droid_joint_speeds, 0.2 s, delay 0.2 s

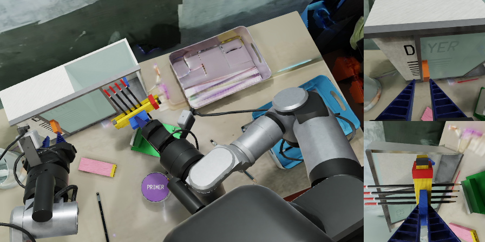R joints -51 -37 78 -129 20 90 84, 412 -21 180, 90 12 -43, -41 -12 -90, 12. L joints -18 37 -12 -123 20 68 64, 493 200 182, 79 -17 -58, -20 -98 1, 28. Camera 172 -11 982, 21 -13 -97, -53 -85 0

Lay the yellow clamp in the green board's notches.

[-0.09, -0.26, -0.71, -0.28, -1.32, 0.07, -0.54, 1.00, -0.58, -0.10, 0.32, 0.20, 0.61, 0.73, -0.35, 0.74]
